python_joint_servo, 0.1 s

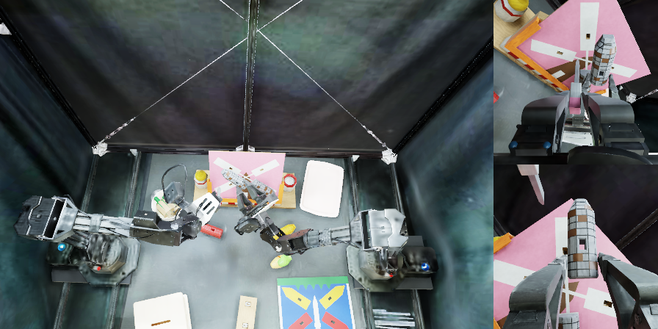R joints -3 16 29 -125 71 97, 193 12 234, 80 59 14, 32 -60 73, 32. L joints -4 -12 17 48 67 -149, 123 88 276, 66 -36 -66, 38 -60 71, 11. Camera -217 18 1244, 43 -2 -90, 2 -100 3
right.servo_j([-0.049, 0.283, 0.499, -2.175, 1.237, 1.693])
right.gripper.move(0.032)
left.servo_j([-0.073, -0.207, 0.295, 0.843, 1.174, -2.597])
left.gripper.move(0.011)

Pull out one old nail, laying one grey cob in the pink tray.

right.servo_j([0.065, 0.100, 0.552, -1.885, 1.301, 1.574])
right.gripper.move(0.000)
left.servo_j([-0.279, -0.128, 0.325, 0.887, 1.362, -2.532])
left.gripper.move(0.000)
